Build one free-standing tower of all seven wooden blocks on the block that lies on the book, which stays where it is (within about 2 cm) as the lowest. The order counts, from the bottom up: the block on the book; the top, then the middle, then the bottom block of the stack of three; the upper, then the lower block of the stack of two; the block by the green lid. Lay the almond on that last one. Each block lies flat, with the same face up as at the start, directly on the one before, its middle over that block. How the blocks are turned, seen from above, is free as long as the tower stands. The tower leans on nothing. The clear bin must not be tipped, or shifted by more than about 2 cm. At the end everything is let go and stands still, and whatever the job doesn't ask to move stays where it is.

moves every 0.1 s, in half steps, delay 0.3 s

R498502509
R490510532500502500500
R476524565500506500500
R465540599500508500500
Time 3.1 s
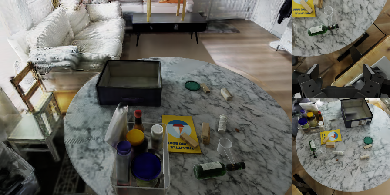C538 R589572316498600501600502494085

R453560625498510499500
R445580641498510499500
R437604648498512499500
R435624648499514498500
R433644643499514498500
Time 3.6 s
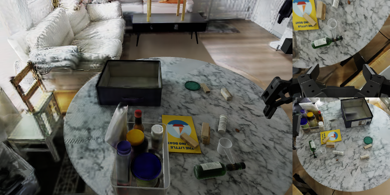C538 R581581339499600501599501487085

R436654629498514499500
R441658609498512501500
R448652589498512499500
R456636566499508498500
R467610546499506498500
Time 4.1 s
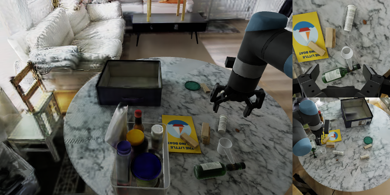C538 R566612370499600500597501477085

R480572526
R492534508
R498510499
R499504496
R499504496
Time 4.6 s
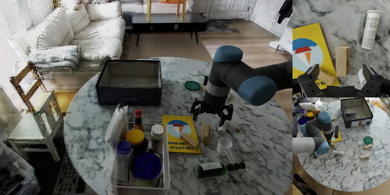C538 R560634381500600500596500473085

R499504496
R499502498
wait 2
R501510496498502501460
R500518494498502501460
R500522494500502500460
R501518496500500500469
R501518496500500500485
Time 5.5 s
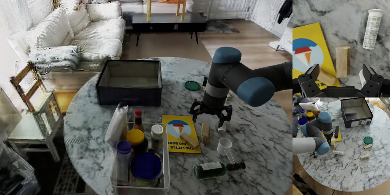C538 R560635380500600500596500472069

R501518498500500500493
R501518498
R502512499
R501510498
R501510498
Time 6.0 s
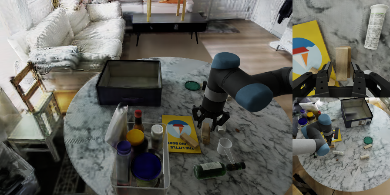C538 R560639380500600501596500472037

R501508498
R502506499
R502504499
R502504499
hold
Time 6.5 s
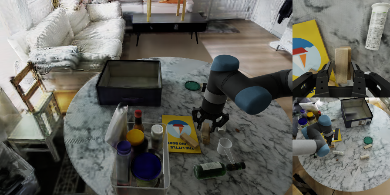C538 R560640380500600500596500472037

hold
R502502499498500501462
R502500499498500501462
R500500500500500500463
R501498502500500500477
R500486500500500500477
R500474500500500500477
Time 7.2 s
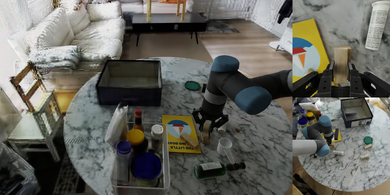C538 R560641380500600500596500472023

R498468501
R499478502
R497486503
R497490505
R497490503
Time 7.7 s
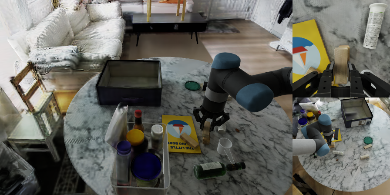C538 R560638379500600499596500472023

R499492502
R499492502
R499494502
R499496502
hold
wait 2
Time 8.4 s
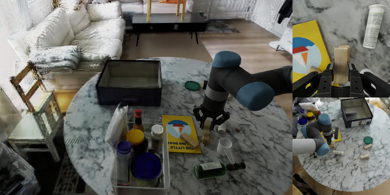C538 R560637380500600500596500472023

R462504483
R399514449
R372520433
R417516454
R475510484
R501506498
R502506499
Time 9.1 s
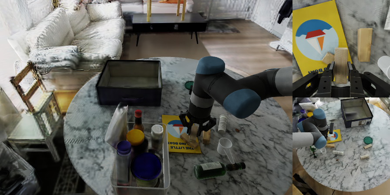C538 R543639371500600501596500472023

R501506498
R501506498
R501506498
R502506499
R502504499
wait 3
R500508500
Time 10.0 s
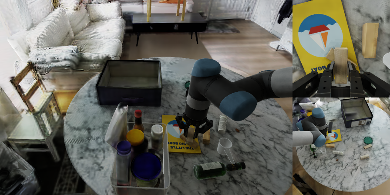C538 R543639371500600500596500472023

R500514500
R500518500
R499514498
R499510498
R500506500
R500504500
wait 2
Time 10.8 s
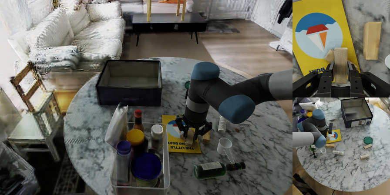C538 R543642371500600500596500472023

R500502500500500500515
R500502500500500500515
R500500500500500500515
R500500500500500500510
R499488498
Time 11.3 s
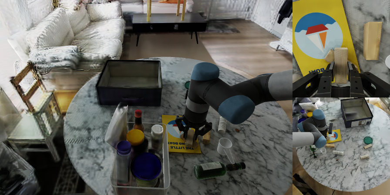C538 R543642371500600500596500472028

R500476500
R500464500
R499466502
R499474502
R497484505
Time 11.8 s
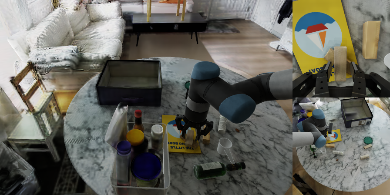C538 R543640370500600499596499472038

R497488505
R497488505
R497490505
R497490505
R499492502
R498494501
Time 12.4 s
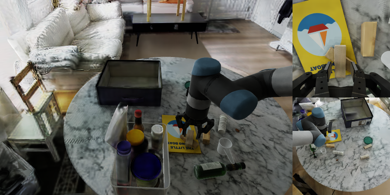C538 R543638370500600500596500472038

hold
hold
hold
hold
R538500519
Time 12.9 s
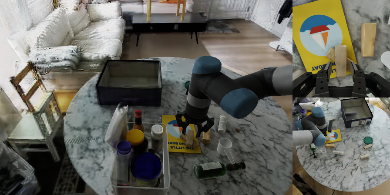C538 R543637371500600500596500472038

R613502548
R644502558500498500500
R597502536
R532502510
hold
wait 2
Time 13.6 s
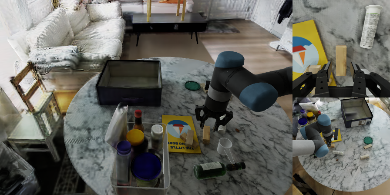C538 R562637379500600500596500473038

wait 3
R500512500
R500520500
R500528500
R499526498
R499526498
R499524498
R501522498
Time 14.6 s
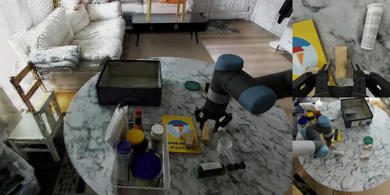C538 R562640379500600501596500473038

R501518498
R501516498
R499514498
R499514496
R501510496
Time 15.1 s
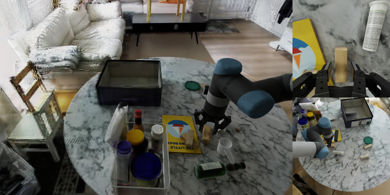C538 R562643379500600501596500473038

R501510496
R499508498
R499508498
R499504498498498501462
R500502500500498500462
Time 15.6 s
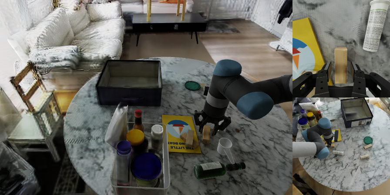C538 R562644379500600500596500473038

R500500500500498500462
R501498502500500500477
R499488498498500501476
R500476500500500500476
R501464502
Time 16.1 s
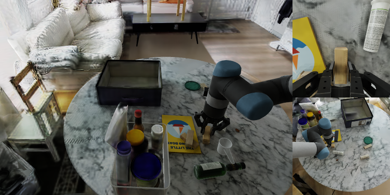C538 R562644379500600500596500473023

R499468504
R497478505
R497488505
R499490502
R499490502
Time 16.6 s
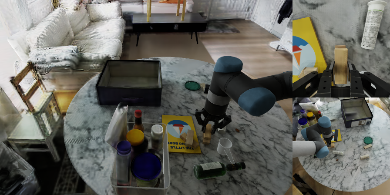C538 R562641378500600499596500473023

R499490502
R499494502
R498496501
hold
hold
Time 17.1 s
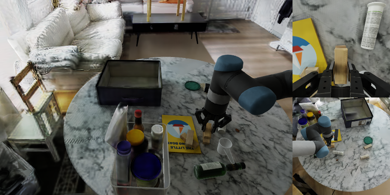C538 R562640379500600500596500473023

hold
hold
R465486487500490500490
R401462455500470500490
R375452439500462500490
R418468456500474500490
R475490486500492500490
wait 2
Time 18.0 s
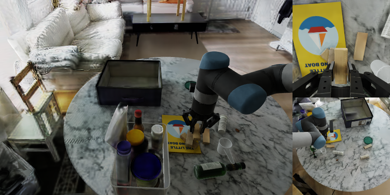C538 R545633370500600500600500491023

hold
R496510501
R492520502
R488526501
R488528501
R492522500
R496518499
R499514498
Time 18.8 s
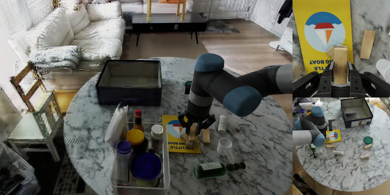C538 R544636371500600500600500491023

R499514498
R499512498
R501512496
R501512496
R501512496498500499514
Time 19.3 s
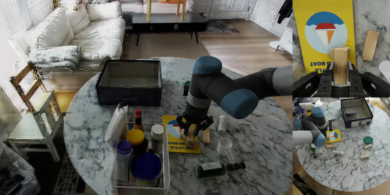C538 R543637371500600501600500491023

R501508498498500499514
R499504498498500501514
R500500500500500500509
R500488500
R502476499
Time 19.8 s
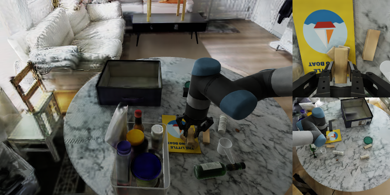C538 R543638371500600500600500491037

R500464500
R499460502
R499460502
R499468502
R499480502
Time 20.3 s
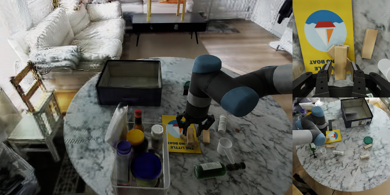C538 R543635370500600499600499491037

R499488502
R499490502
R499490502
R499490502
R499492502
R499496502
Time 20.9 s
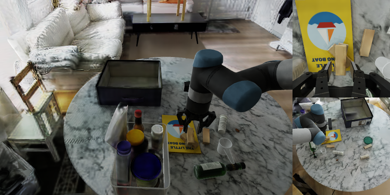C538 R543632370500600499600500491037

hold
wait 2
R538510519500508500500
R613530548500524500500
R644540556500530500500
R599528535500520500500
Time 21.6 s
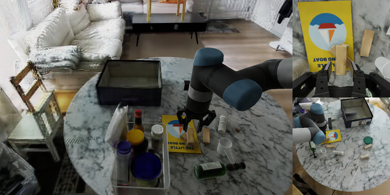C538 R547632373500600500599500488037

R531510508500506500500
hold
R501502498
R501504498
R501504498
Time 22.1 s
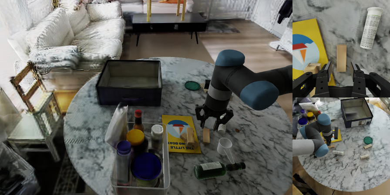C538 R562636379500600500597500477037

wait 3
R502514499
R502526499
R502534499
R499536498
R499538498
R501540498
R501540498
R501536498
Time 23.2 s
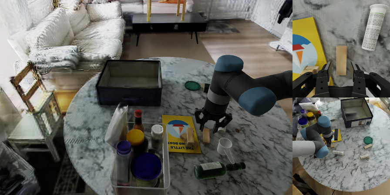C538 R562641379500600501597500477037

R502526499
R501518498
R501514498
R501512498
R502510499
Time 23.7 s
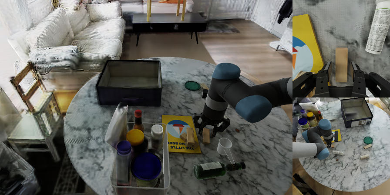C538 R562647379500600501597500477037

R501508498
R501508498
R500506500
R500504500500502500462
R500500500500502500462
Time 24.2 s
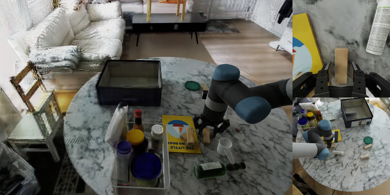C538 R562648378500600500597500477037

R500498500500502500463
R500498500500500500477
R501484502500500500476
R501472502500500500476
R501464502
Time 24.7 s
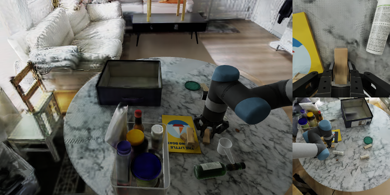C538 R562648378500600500597500476023

R499462502
R499460502
R499458504
R499460504
R497472505
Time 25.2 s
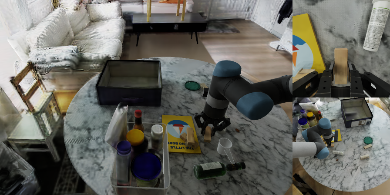C538 R562643378500600499597500476023

R499484504
R499492504
R499492502
R499492502
R499492502
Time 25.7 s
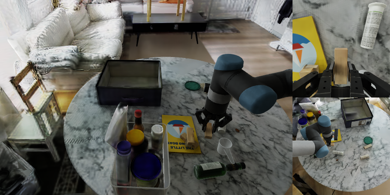C538 R562639378500600499597500476023

R499494502
R499496502
hold
hold
hold
R463480487500492500490
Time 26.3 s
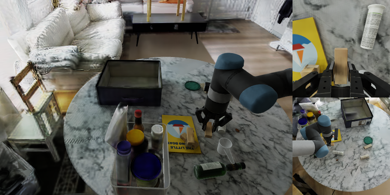C538 R562638378500600500597500476023

R399446457500476500490
R374432441500470500490
R418456458500480500490
R475486486
hold
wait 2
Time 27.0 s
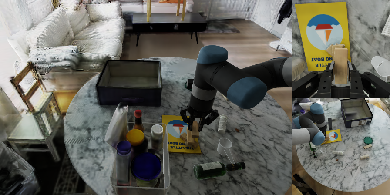C538 R545629371500600500599500490023

hold
R496510499
R492518500
R490522501
R491524498
R491522498
R491522498
R496518499
R498516499
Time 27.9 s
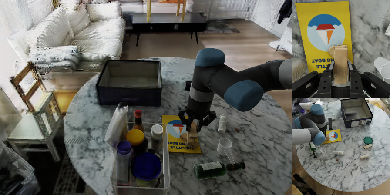C538 R544632371500600500599500490023

R499514498
R499512498
R499512498
R501512496
R501512496498500501515
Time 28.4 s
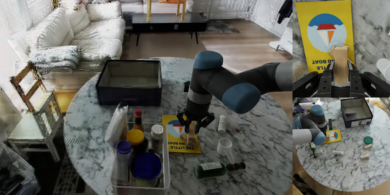C538 R543633371500600500599500490023

R499506498500500500515
R500504500500500500515
R502502499499500498510
R500488500
R500476500
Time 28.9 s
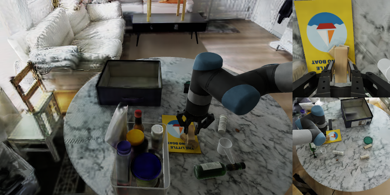C538 R543634371500600500599500490038

R501466502
R501468502
R499476502
R499484502
R499488502
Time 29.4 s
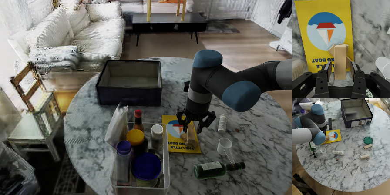C538 R543631371501600499599499490038

R499490502
R499494502
R499496502
hold
hold
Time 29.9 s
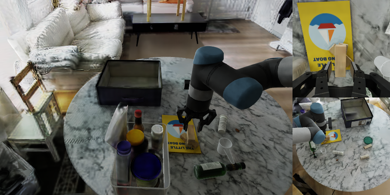C538 R543630371500600499599500490038

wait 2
R508500521
R528502573500494500500
R565508648500488500500
R609518711500482500500
R654528746498480501500
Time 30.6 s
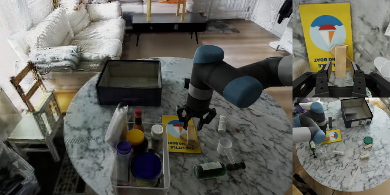C538 R544629375500600500600500491038

R613524664498488501500
R634530658498486501500
R663536659498486501500
R646532641498486501500
R640534609498490499500
